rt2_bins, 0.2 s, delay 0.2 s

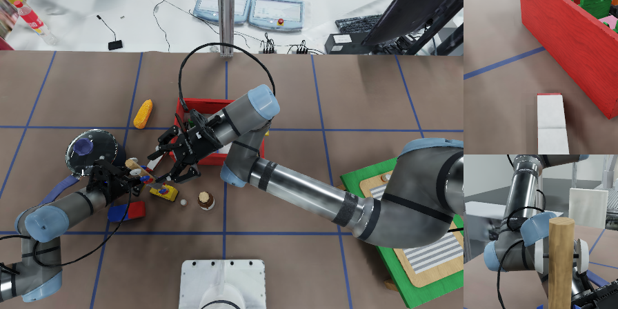R 347 158 275, -40 85 -34, 91 43 -1, 61. L 405 288 50, 61 -36 -71, -51 -86 0, 41. Camera 188 -20 788, 36 -1 -93, 0 -100 1

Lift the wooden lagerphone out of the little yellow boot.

0 127 130 127 128 128 128 75 128 128 128 128 128 128 135
